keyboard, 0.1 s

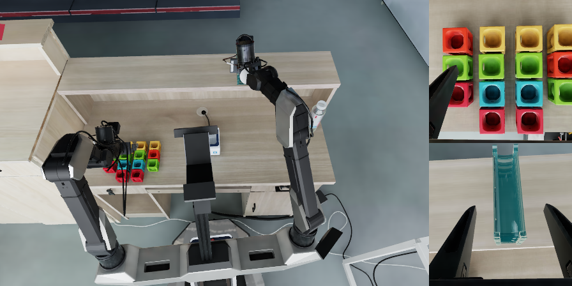R 93 720 774, 1 49 87, 100 2 -2, 63. L -403 950 542, -1 76 64, 100 0 0, 105. Camera 1108, -2 87 50, 100 2 0

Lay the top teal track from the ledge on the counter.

R> a1 w3 x1
